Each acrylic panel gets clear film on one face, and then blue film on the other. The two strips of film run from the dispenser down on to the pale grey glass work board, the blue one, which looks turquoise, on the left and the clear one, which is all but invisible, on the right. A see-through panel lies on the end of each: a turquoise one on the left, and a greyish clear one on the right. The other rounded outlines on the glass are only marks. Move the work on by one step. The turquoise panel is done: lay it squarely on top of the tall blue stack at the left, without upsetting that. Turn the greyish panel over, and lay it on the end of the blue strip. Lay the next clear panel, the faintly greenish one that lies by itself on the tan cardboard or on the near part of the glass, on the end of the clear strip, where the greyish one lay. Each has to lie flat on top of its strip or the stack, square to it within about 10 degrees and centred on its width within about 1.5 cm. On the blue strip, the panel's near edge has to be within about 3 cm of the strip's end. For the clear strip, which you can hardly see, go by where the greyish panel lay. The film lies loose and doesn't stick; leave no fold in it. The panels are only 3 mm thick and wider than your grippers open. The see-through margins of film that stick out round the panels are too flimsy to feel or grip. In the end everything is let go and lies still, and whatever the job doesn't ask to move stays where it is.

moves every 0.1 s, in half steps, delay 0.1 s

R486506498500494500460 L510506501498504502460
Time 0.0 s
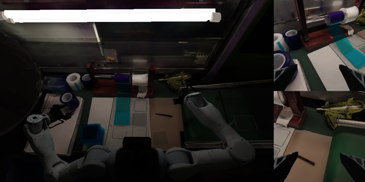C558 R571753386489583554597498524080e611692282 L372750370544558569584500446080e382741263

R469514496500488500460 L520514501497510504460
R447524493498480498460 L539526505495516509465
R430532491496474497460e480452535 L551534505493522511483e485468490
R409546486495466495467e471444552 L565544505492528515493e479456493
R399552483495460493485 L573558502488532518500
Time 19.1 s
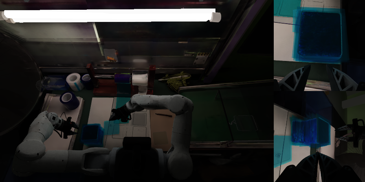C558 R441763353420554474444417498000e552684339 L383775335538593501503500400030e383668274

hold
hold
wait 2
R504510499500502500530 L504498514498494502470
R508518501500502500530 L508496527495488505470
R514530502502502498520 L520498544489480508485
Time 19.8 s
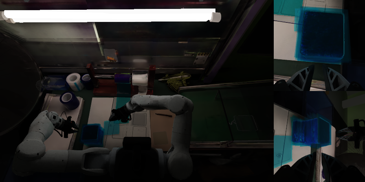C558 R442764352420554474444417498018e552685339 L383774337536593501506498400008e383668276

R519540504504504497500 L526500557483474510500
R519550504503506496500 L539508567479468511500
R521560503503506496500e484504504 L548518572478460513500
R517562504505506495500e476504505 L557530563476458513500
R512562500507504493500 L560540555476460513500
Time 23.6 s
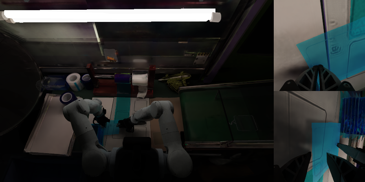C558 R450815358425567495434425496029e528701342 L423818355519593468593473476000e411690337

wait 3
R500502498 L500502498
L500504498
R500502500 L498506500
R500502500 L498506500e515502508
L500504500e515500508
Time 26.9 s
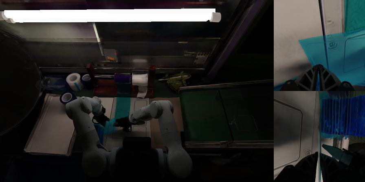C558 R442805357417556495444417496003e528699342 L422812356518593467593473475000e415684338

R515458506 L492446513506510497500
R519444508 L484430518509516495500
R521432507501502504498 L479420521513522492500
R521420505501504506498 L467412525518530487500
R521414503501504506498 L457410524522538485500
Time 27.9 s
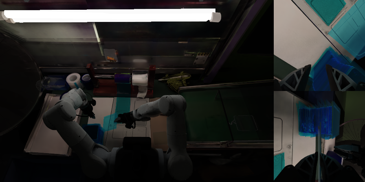C558 R449776355414550496450413498003e538676337 L406780363521596483561474425029e405663318

R484452488501502510498 L449474495524540485500
R477460481499500510498 L449480493524542485500
R471464480499502510498 L448486491524540485500e446520447
R458472473499502510498 L450492489524540485500e444528447
R447478467499500510498 L454496486524540483500
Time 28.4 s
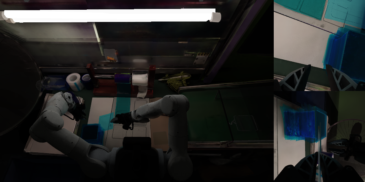C558 R443764350409542497458409499003e540672334 L391774361531595494517489402029e393664305

R428494457499500510498 L464498489518530487500
R410508449499500508498 L475500491513518492500
R412520449497498506498 L490498497506508497500
R423526456
R439528468
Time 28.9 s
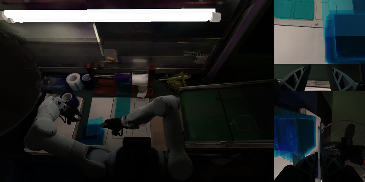C558 R423764341406534498466406499003e530678336 L384774358537593498497499400029e386669298

R448522471
R463518481500500500498
R474512485e495532511
R487508492e508524511
hold
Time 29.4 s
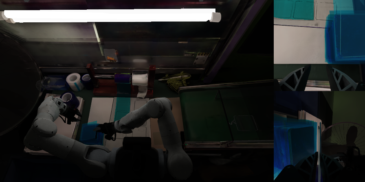C558 R413768335406535497465406498003e523684337 L384774358537593498497499400029e387669298

hold
R501498504
R501498504
hold
hold
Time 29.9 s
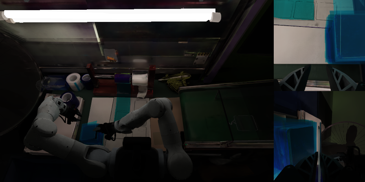C558 R413768335406534498466406499003e524686338 L384773358537593498497500400029e387669298

hold
R500508502500502500498
R501516504500504500498
R500516500
R500512498
R500506498498500500514
R500504498498500500514e504508503
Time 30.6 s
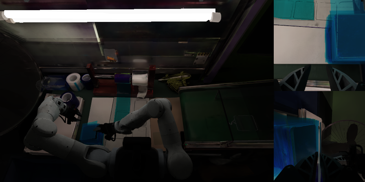C558 R413771336406534500466406500004e523688338 L384773358537593498497500400029e387669298

R500502498500500500509
hold
hold
hold
R500506500500500484510
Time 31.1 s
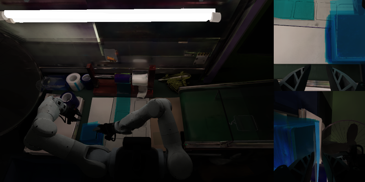C558 R413771336406534500466406500015e523688338 L384773358537593498497500400029e387669298

R498510500500500468510
R496504499503498465510
R500506500503498465505e490468485
R506508501504498469500e499480490
R509504505502500473500
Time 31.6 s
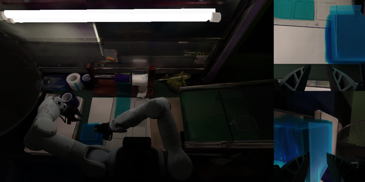C558 R414775335418558499442418500029e521681335 L384773358537593498497500400029e387669298

R511502505502502486500
R510498501
R516500498e526512513
R515498504e530514516
R508498501
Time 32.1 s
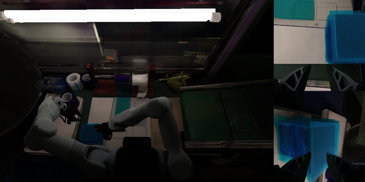C558 R417775336426567500433426499029e523678335 L384773358537593498497500400029e387669298

R508498501
R508496499
R510496501
R510494501e521506507
R508496503e519508508
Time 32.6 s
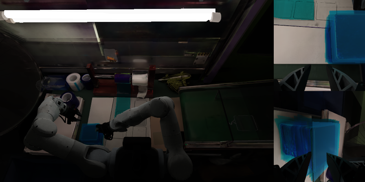C558 R419774336425567500433425500029e526679336 L384773358537593498497500400029e387669298

R504498501
hold
hold
hold
R514502502490508497500 L513502504
R529504508481516494500 L523502509
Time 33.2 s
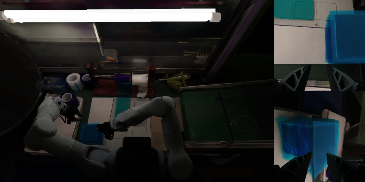C558 R420774336426567500433426502029e529680337 L385773358537593498497500400029e387669299

R549506518471530494500 L546504514500502498500
R561506522461540493500 L559506518
R581512530450552491500 L577510520500504498500
R592514536444562487500 L590514522
R594518536444568487500 L597518519500504498500e507504521
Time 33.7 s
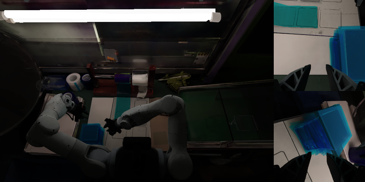C558 R436777341432573501437441550029e542682339 L399775364537593499496500400029e389667302

R590518538446570489500 L597520517e505508524
R589524534446570491500e568512493 L599522515499506496500
R588526537448572491500e559508490 L599526513498506498500
R588530539452572488500 L596532509
R584530539452574490500 L596534507500504498500e518518542
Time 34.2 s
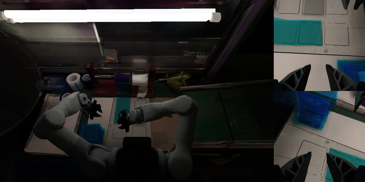C558 R459783349442582503484485598029e560686338 L423780369538592498494501400029e394668311

R586536537454576490500 L594538506500506498500e516524544
R584538537456576490500e535510489 L596542505497506496500
R581542535456576490500e525502491 L593546504
R582540541462576487500 L589550504
R582542539464578489500 L589554502498504500500
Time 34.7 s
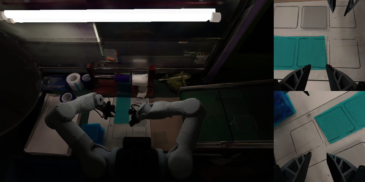C558 R481793358454588503552524582029e571691336 L447790372540592497492500400029e401674323

R585550535462580489500 L589558500
R585552533464580489500e508502497 L585562501500504498500e535554550
R583552533468580490500e500498500 L581566499e534560546
R569540533478564489500 L568558497
R558534526483552490500 L556550496498504498500
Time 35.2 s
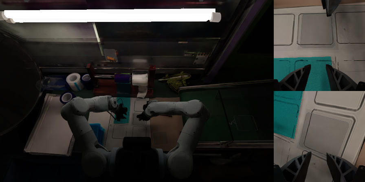C558 R501805366465594503593534515029e575694334 L469805374540592497489501401029e411684336

R542528514487538494500 L536536501
R530520510492526497500 L524526499
R515510504496512499500 L512512500
R508506501 L504504499
R504502499
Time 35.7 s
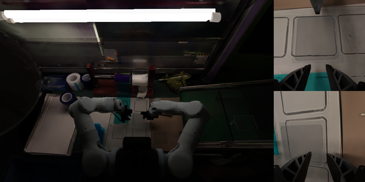C558 R509810369469595504594531489029e577696334 L476811374540591495488500401029e417690340

hold
hold
hold
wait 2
R499510504 L498508500
R495520509500498500500 L496516503500498500500
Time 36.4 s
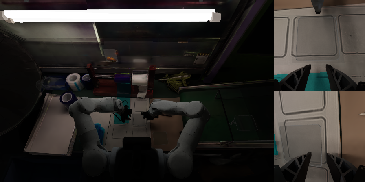C558 R510810370469595504594531488029e576697334 L476812374540591495488500401029e417690340

R495516505 L496512503
R494514501 L496510501
R494514503500496500500 L496512503500498500500
R494516501 L496512503e517498506
R494514501 L496510501e519494506
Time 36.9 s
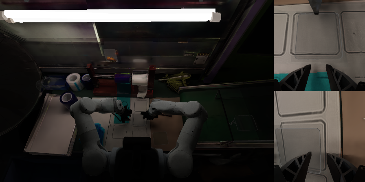C558 R509814371470595504595531490029e575699336 L475814374541591496489500401029e417692341

R496508501 L492506501
R496508499 L494506503500498502500
R496510499 L496506503
R498510498e487496506 L496508501
R498506500e487494506 L498506500
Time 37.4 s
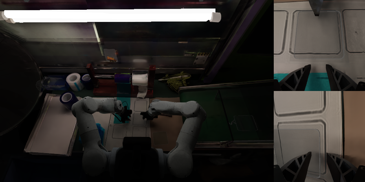C558 R509817371470595503595531490029e573701336 L475816375540591496490500400029e420692342

R496502503 L498506500e517494504
R498504500 L498506500e519494504
L494504503
L494500503
hold
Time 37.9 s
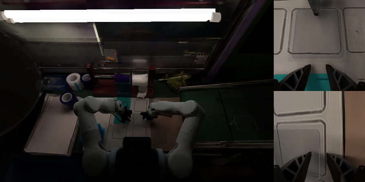C558 R509817372469595503595531490029e572700337 L475817374540591496490500400029e422692343

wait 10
R498500498 L502500500
R498496498 L504500499
R490498499 L510502499
R480498501 L516502498
R484500500 L520502497
R492502499 L520502499
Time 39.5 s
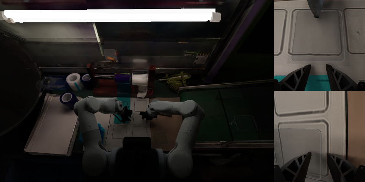C558 R507817372470595503595530490029e571700337 L476818375540592496491500400029e423692343

L516500498e523494505
L514500500e525492505
L508500501
R498502498 L510500499
L512500500
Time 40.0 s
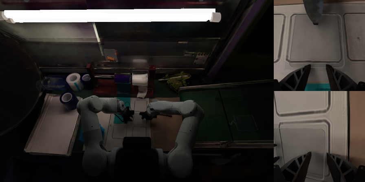C558 R507817372470595503595530490029e570700338 L480818374540591496490500400029e427692344

L514500500
L512498500
L508498501e514494502
L508498499e514494502
L508498499
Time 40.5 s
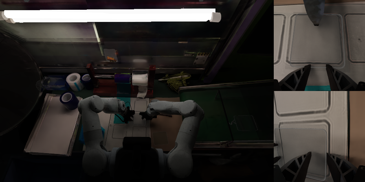C558 R507817372470595503595530490029e570700338 L480818374539592496491500400029e429691344

L508498499
L508498499
L508498499
L508498499
L508498499
L506498499
L506498499
L506498499
L506498499
L506498499
R494498499499498504500 L506498499
R490494499 L506498499
R490486499502500514500 L506498499
R488478500503500522500 L506500499
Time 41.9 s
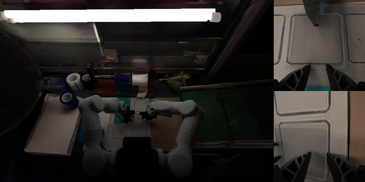C558 R507817372469595503595531491030e571700338 L481818374539592496491500400029e430691344

R488470500502500530500 L504500499
R486466500503500534500 L504500499
R486464500501502538500e534496479 L504500499e516494502
R484466500501502538500e524496485 L504500499e518494502
R499480504503500520500 L490504501
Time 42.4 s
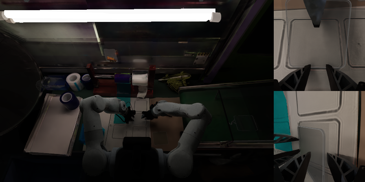C558 R504810371443582505582557492030e580701332 L483817374541591496490500400029e431691344

R501486504503500520500 L486504502
R494484503503500526500 L492502501
R500492500501502522500e502500500 L496502501
R496492501501502522500e491498507
R491490505503500522500
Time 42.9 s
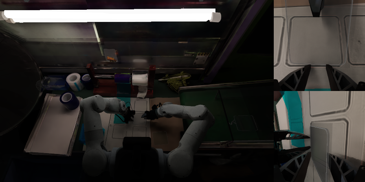C558 R503807371427568506568573493030e584703330 L481818374540591496490500400029e432690344

R490492503502500518500 Le516494500
R498498498500500514470 Le516494502
R500494500500500514470e483496510
R502496502501500508485e482490513
hold
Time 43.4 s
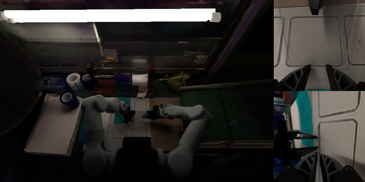C558 R502805372417556508555583494003e582705331 L482818374540591496490500400029e434690345

hold
hold
hold
hold
hold
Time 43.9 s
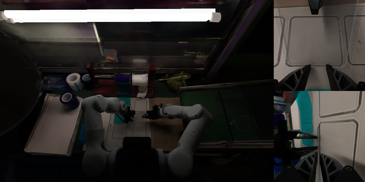C558 R502805372417556507556583495003e581703332 L482818374540591496490500400029e433689344

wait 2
R502488500 L489494493500496500500
R502476500504498499498 L480488485
R498464502524482499498 L472484473500494502500
R495458505542470498498e486458504 L473482467500494502500
R483450508558460498498e477450507 L473476447498494502500
R470448504570448497498 L471472435499492504500
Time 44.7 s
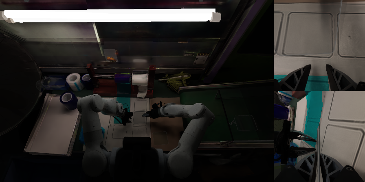C558 R503800372418557507557581515003e581698332 L477815370539592498495500400029e430685343

R458450506572446498498 L478470424499492504500
R456460504570448497498 L485470419498494502500
R450468501570448497498 L491472415498494502500e464468473
R444474504572446496498 L493474416498494502500e464472475
R440482502570446495498 L505474417498496500500
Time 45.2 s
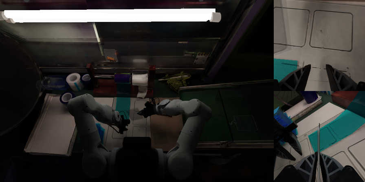C558 R492790375417556506531536588003e573689334 L470808349535594501502500400029e423674336

R437488500570448495498 L503476421500496502500
R437496500570448497498 L503480429498496500500
R437504498570446497498 L504484439498496500500e478494487
R437512500572446494498 L503490465e483500492
R439518498570446495498 L508492481
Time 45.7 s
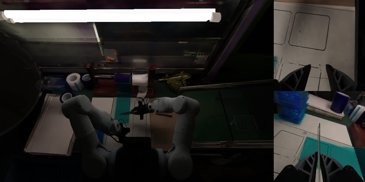C558 R477788377417555505484468593003e557686339 L470803333534594503506500400029e419669332

R443526496568446497498 L505496495
R449532497570446497498 L504498497
R457540496568448497498 L504498497
R463542495566450499498 L504498497
R475542495556458498498 L504498497
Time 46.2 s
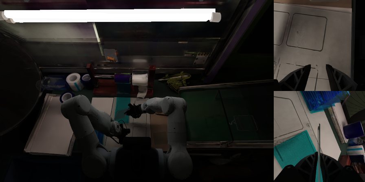C558 R465794378417555502449422535003e543691342 L471803331534594502506500400029e419669332

R483538494544466498498
R490534497526480500498
R494532497510492501498e474526501
R500520498e478512501
R497508496
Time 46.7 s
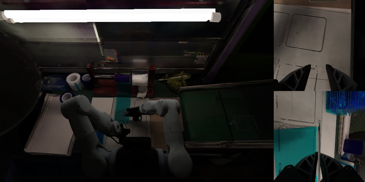C558 R462802378417555500445417500003e537699343 L471803331534594502506500400029e418669332

hold
hold
hold
R500508500500502500498
R500516500500504500498
R500514498498504498528
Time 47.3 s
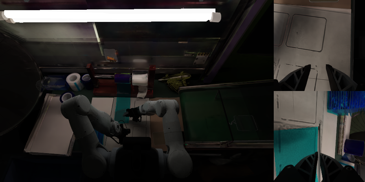C558 R462803378417555501445417500003e536700343 L471803331534594502506500400029e418669332

R500506498498502498528
R500500498500500500518
hold
hold
hold
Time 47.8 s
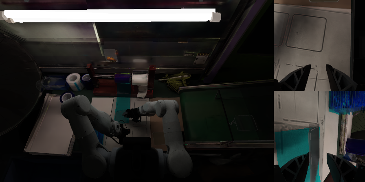C558 R462805378417556501444417501029e536701343 L471803331534594502506500400029e418669332

hold
R504516501501500492500
R510534501500500484500
R516540500500500482500
R520538497500500482500
R512522498500500488500e479500497
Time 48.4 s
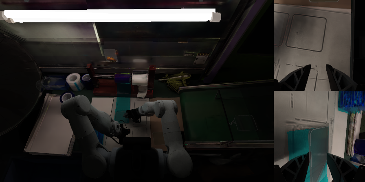C558 R464811378423564502436423502029e534701343 L471803331534594502506500400029e418669332

R508512499e488504498
R512512498
R518508502
R520504501
R514500502
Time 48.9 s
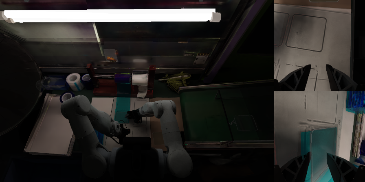C558 R467814377426567501433426501029e532701343 L471803331534594502506500400029e418669332

R512498502
R512496502
R514496502
R514494502
R515494504
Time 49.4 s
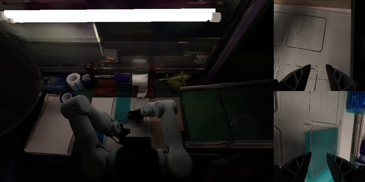C558 R470813377426567501433426501029e534701343 L471803331534594502506500400029e418669332

R513496504
R508498503
R504500501
hold
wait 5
R515496494500498498511 L508502501
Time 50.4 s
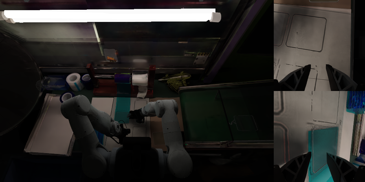C558 R472813377426567501433426501029e535700343 L471803331534594502506500400029e418669332

R530490486499498494511 L516504500500500498500
R553484477501500490505 L528506500501502494500
R568480469500500486500 L536508499501500492500
R591478455501498480500 L550508497501500490500
R604476448503498477500 L562508496500500488500
